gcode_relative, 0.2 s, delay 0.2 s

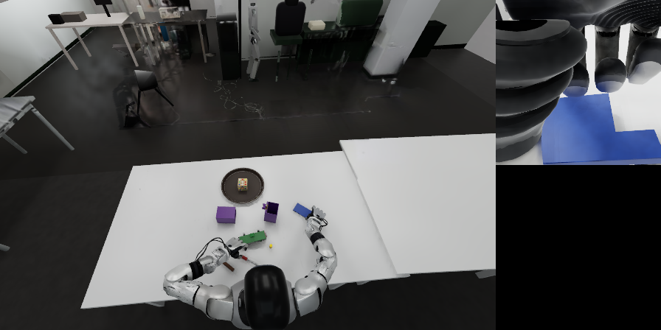R 406 -314 21, 28 14 -95, -75 65 -12, 62, tips -12 -65 134, -12 -142 130, 4 -79 86, 19 -84 84, 33 -87 74. L 220 67 52, -18 -32 -93, 82 -58 4, 25, tips -12 77 134, -13 116 134, -1 79 85, 14 83 83, 28 83 77. Camera -73 42 1062, 64 -2 -77, -6 -100 -2

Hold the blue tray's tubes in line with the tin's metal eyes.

T1 G91 G1 X-0.4 Y-0.6 Z0.2 A-0.1 B0.0 C0.4 S61.9
T2 G91 G1 X-1.5 Y-1.8 Z-6.5 A-0.5 B0.6 C0.7 S23.6
